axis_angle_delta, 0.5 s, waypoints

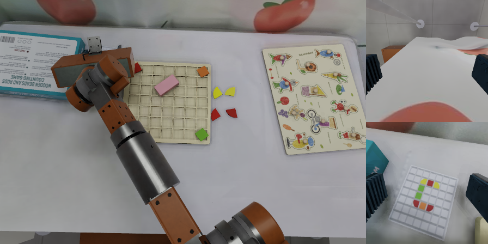R 658 79 31, 67 11 -73, 15 -99 -1, 78. L 262 466 350, -1 2 -100, 100 -1 -1, 88. Camera 321 -107 656, 24 -2 -97, -2 -100 2

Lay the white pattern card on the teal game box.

right position: 0.0 0.1 -1.7; gripper: 7.8
left position: 0.2 0.0 0.2
